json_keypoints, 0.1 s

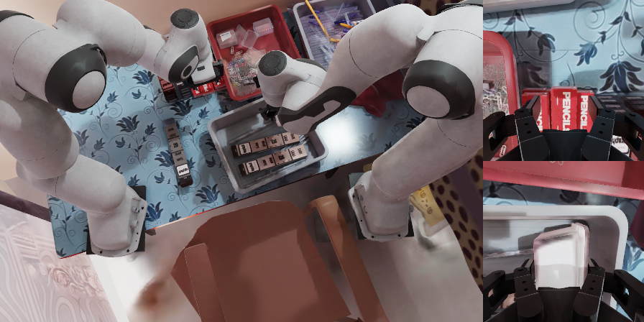R 261 -125 71, 6 -17 -98, 35 -92 18, 53. L 372 115 88, 2 -6 -100, -25 97 -6, 58. Camera -262 28 1201, 31 -1 -95, -6 -100 -1
{"right": {"points": [253.8, -105.0, 189.5, 247.8, -91.5, 64.9, 273.4, -158.9, 77.9]}, "left": {"points": [370.5, 122.5, 207.4, 362.4, 153.2, 85.3, 382.2, 77.6, 90.1]}}

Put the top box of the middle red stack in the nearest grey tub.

{"right": {"points": [253.3, -105.6, 190.5, 254.6, -110.5, 69.5, 266.2, -141.0, 75.4]}, "left": {"points": [362.2, 124.2, 209.3, 352.2, 153.5, 86.9, 372.8, 78.1, 92.3]}}
